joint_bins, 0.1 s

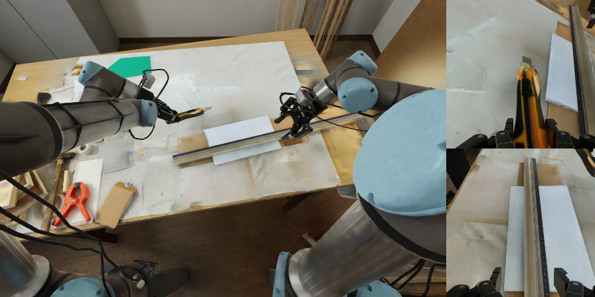R joints 72 -71 108 -106 -61 52, 514 -191 84, -16 55 -82, 96 27 -1, 67. L joints 84 -62 109 -145 -131 -134, 585 200 70, 3 -67 -74, -82 -44 37, 43. Camera 95 -1 755, 46 2 -89, 1 -100 -2

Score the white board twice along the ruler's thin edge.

127 127 127 130 128 127 255 127 130 130 115 130 129 11
